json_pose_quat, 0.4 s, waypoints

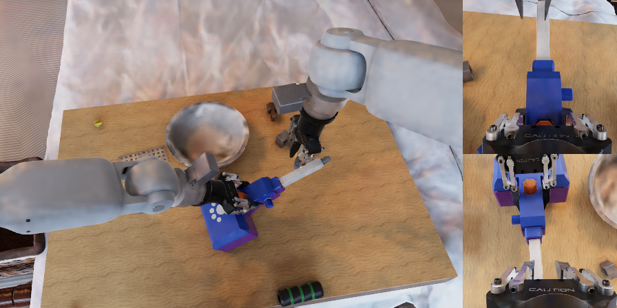R 503 -145 282, 0 9 -100, 97 23 2, 30. L 463 -65 183, 23 -69 -68, -95 -32 0, 42. Camera 86 -6 977, 53 0 -85, 0 -100 0
{"right": {"position": [0.503, -0.145, 0.282], "rotation": [0.029, -0.621, -0.782, -0.035], "gripper": 0.030}, "left": {"position": [0.463, -0.065, 0.183], "rotation": [0.233, 0.745, -0.535, 0.324], "gripper": 0.042}}

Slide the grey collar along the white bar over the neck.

{"right": {"position": [0.547, -0.153, 0.284], "rotation": [0.043, -0.724, -0.682, -0.094], "gripper": 0.072}, "left": {"rotation": [0.234, 0.744, -0.535, 0.325], "gripper": 0.028}}
